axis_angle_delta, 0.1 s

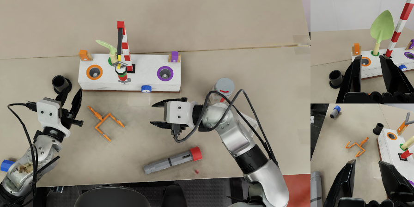R 284 -51 158, 14 88 -46, 98 -6 19, 36. L 332 151 188, 95 -26 -18, -24 -97 8, 28. Camera 79 -54 924, 29 0 -96, 1 -100 0

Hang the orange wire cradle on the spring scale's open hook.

right position: 0.7 -0.3 1.0; rotation: 0.45 -0.79 -0.42 2.6; gripper: 3.6
left position: -0.8 0.9 -2.2; rotation: -0.33 0.93 -0.14 10.7; gripper: 2.9
